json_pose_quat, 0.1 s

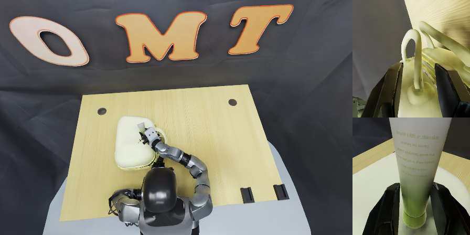R 391 113 213, 74 64 -22, 64 -76 -4, 26. L 290 24 111, 93 -23 -28, -20 32 -93, 29. Camera -84 -29 1156, 50 -3 -86, -5 -100 1
{"right": {"position": [0.391, 0.113, 0.213], "rotation": [0.229, -0.736, -0.257, -0.583], "gripper": 0.026}, "left": {"position": [0.290, 0.024, 0.111], "rotation": [0.429, -0.405, 0.691, -0.418], "gripper": 0.029}}

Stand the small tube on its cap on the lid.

{"right": {"position": [0.399, 0.131, 0.219], "rotation": [0.226, -0.730, -0.262, -0.589], "gripper": 0.012}, "left": {"rotation": [0.429, -0.405, 0.690, -0.418], "gripper": 0.030}}
